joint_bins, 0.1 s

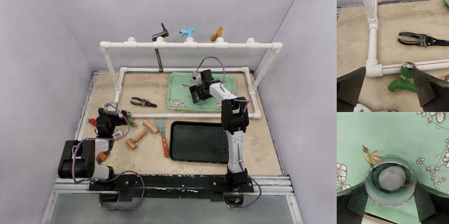R joints 13 132 104 -33 -6 -10, 513 -184 23, 44 20 -88, 39 -92 -1, 79. L joints 2 81 16 51 6 4, 366 302 96, 97 -7 -25, -8 -100 -4, 90. Camera -164 -8 998, 51 2 -86, 1 -100 -2

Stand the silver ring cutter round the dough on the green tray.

128 128 128 128 128 128 187 128 128 128 128 128 128 255
